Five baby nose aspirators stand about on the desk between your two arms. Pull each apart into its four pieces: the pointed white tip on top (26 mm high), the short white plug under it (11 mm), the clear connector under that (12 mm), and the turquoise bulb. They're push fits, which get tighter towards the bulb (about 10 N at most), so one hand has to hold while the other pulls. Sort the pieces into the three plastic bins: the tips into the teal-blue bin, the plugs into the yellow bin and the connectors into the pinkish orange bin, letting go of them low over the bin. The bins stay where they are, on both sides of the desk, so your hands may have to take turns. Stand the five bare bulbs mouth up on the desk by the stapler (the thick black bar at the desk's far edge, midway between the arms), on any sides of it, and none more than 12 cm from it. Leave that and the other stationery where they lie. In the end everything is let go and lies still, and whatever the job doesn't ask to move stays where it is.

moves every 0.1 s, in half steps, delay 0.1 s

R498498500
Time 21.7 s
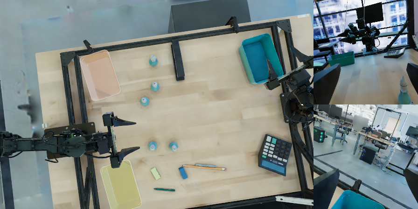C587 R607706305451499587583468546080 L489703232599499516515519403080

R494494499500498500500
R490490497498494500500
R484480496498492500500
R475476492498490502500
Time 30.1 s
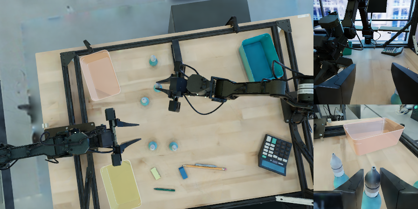C587 R504728277409539514514497599018 L491698235598512516516503401042

R579504455500492500490
R588502454500492500490
R596508455500492500490
R599512458500492500490
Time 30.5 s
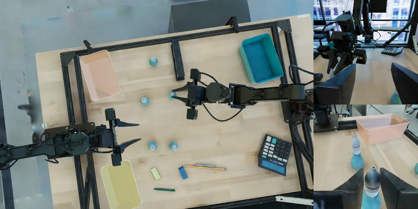C587 R522728267408538509508497600018 L491698235598512516516503401042

R601512460498492500490
R596512468500494500490
R587514470500494500490
R574514479500494500490
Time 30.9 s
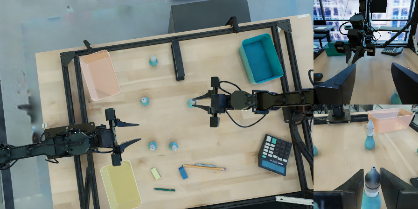C587 R541730260408538504503498600018 L491698235598512516516503401042

R557512486
R534508491
R513502496
hold
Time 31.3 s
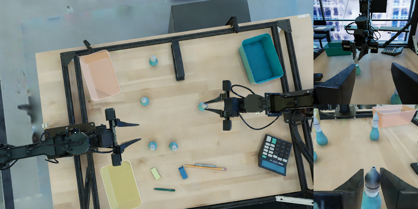C587 R549732258408538502502497600018 L491698235598512516516503401042

hold
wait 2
L502498502
L506498503
L510494503
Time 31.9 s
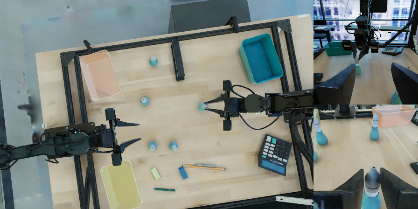C587 R549732258408538503502498600018 L492698236598512517516503401042

L516488502
L521484505
L527484508
L533484509500498498500
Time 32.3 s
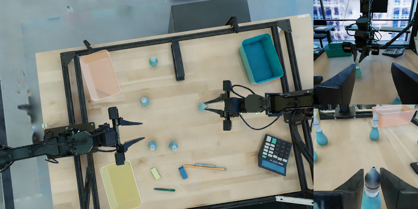C587 R549732258408538503502498600018 L495696237598512517516502401042

L539484510
L547486511
L553488514500498500500
L556494516
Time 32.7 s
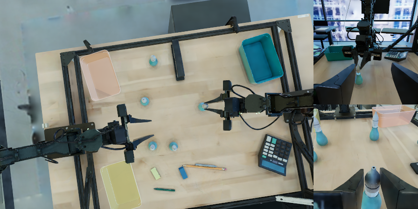C587 R549731258408538503502498600018 L505694239598512517517502402042

L560498517
L566504518500498498500
L568510518
L570522520502498500500
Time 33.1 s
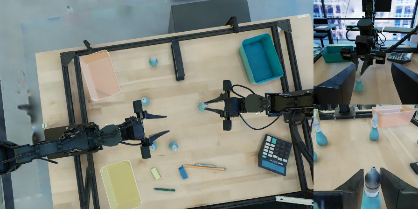C587 R549731258408538503502498600018 L518696243597513519518502402042

L569528522
L568536522500498498500
L564544521
L560552521500498498500
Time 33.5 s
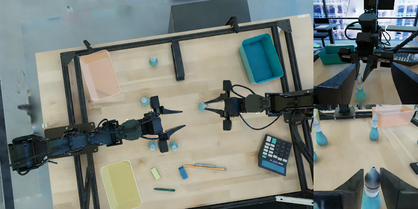C587 R549731258408538503502498600018 L531704247597513520520503402042

L556556518
L550562517500498500500
L544564517
L538566518500496500500
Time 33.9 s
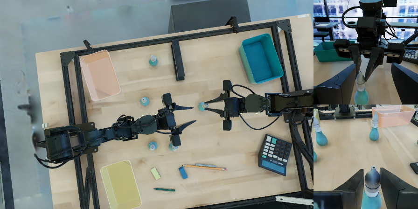C587 R549731258408538503502498600018 L542718251597513522521503402042

L530566517
L525562512
L517560509
L511554510
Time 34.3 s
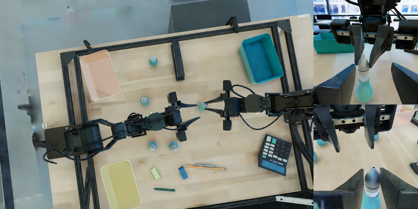C587 R549731258408538503502498600018 L546730254596514523523503403042

L509544505500498498500
L506536503
L504526503
L502514502
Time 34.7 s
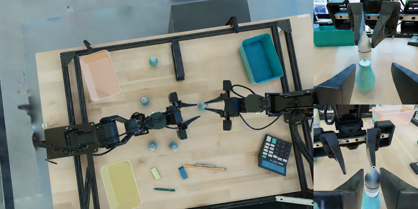C587 R549731258408538503502498600018 L547737255596513524524503403042

L502506502
hold
hold
hold
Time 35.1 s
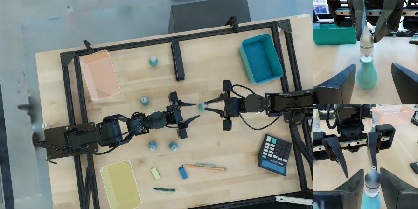C587 R549731258408538503502498600018 L548738255596513524524503403042

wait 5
L519502509
L551508526500500502500
L560508531
L532508519
L507502505
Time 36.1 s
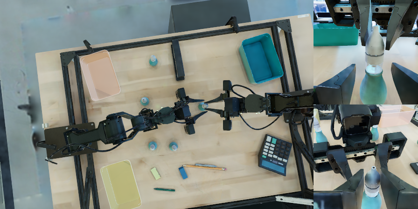C587 R549731258408538503502498600018 L556740260596514525524503403042

hold
hold
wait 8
L500500500500502500466
L500498500500500500466
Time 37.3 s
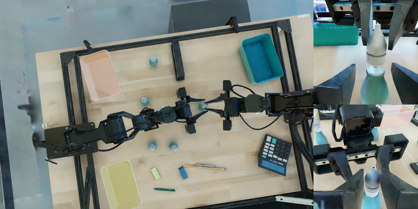C587 R549731258408538503502498600018 L556740260596514524524503403030

L500500498500500502479
L500498500500500500487
L500498500500500500487
L500500500500500500487
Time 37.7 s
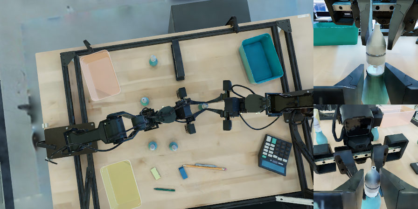C587 R549731258408538503502498600018 L556740259596514524524503403022

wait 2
R500494500
R502490502
R500486500
R498488500
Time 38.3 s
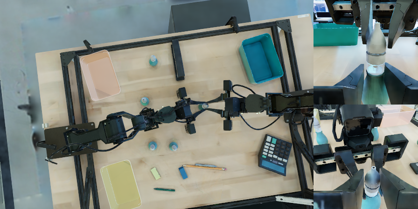C587 R549730258408538503502498600018 L556740259596514524524503403022

R498490500
R500492500
R500492500
R500492500
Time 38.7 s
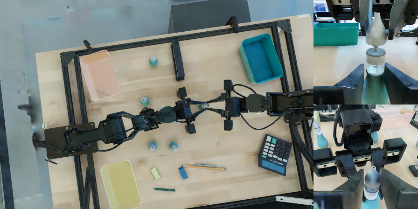C587 R549728258408538503502498600018 L556740259596514524524503403022

R500490500
R500492498
R500492500
R500492500
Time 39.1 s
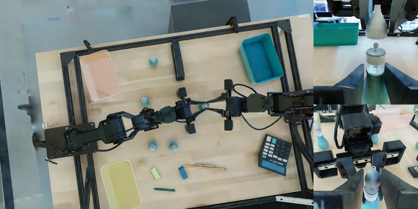C587 R549727258408538503502498600018 L556740259596514524524503403022

R500490500
R500490500
R500492498
R500492500
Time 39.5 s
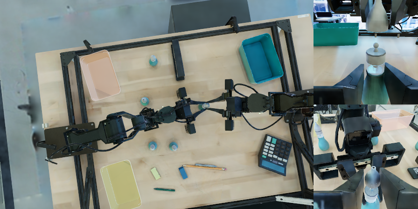C587 R549726258408538503502498600018 L556740259596514524524503403022

R498492500
R498496500
hold
hold
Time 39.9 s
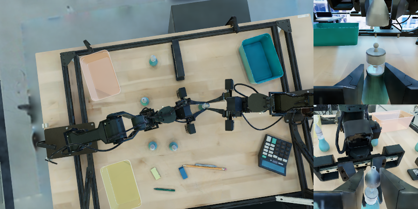C587 R549725259408538503502498600018 L556740259596514524524503403022

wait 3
R504502513498504498490
R515504551495520495490
R534512596494542489490
R559518636490562484490
R588520658488576482490
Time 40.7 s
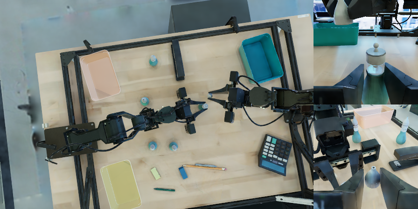C587 R554726275414544524527501596018 L556740259596514524524503403022

R618520663486584484490
R641520654488588486490
R655518630490588488490
R657516602492582489490
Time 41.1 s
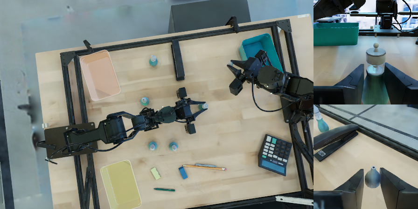C587 R579729307447555564578502563018 L556740259596514524524503403022

R643510574495568491490
R614506547497552493490
R571504525499532496490
R529502508500514498490
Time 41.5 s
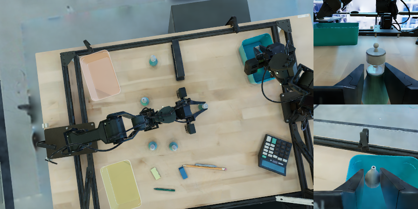C587 R602731320478559578596498529018 L556740259596514524524503403022

R506500503
hold
hold
hold
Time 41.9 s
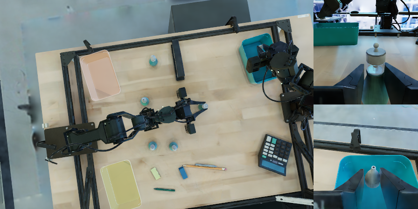C587 R602730320478558578596498528018 L556740259596514524524503403022

hold
R500510500490500497490
R500516502481500495490
R497522504473498492490
R497524504469500491490
R499528504467500489490
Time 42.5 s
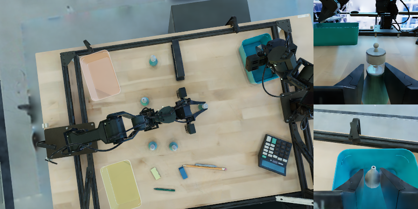C587 R602735320482574565596498529018 L556740259596514524524503403022

R499526504469500489490
R499526504469498491490
R497524504471498492490
R497524504473500492490
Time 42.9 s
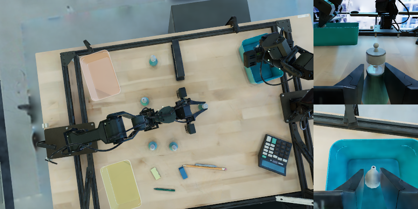C587 R602740321486586550596499529018 L556740259596514524524503403022

R497526504475500492490
R499524506479500493490
R497522506479498495490
R498514502488498496515
